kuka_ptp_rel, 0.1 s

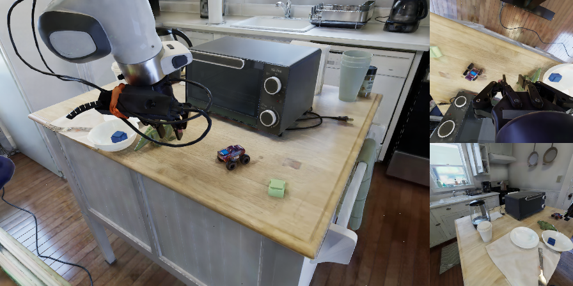R joints 1 1 -21 -155 41 168 -74, 417 -169 88, 28 5 -96, -26 96 -3, 41. Camera 19 -552 412, 70 46 -55, 52 -85 -4

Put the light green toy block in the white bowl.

PTP_REL {A1 -0.55, A2 1.11, A3 -1.01, A4 1.61, A5 -2.05, A6 -1.28, A7 0.70}
GRIP(41.5)
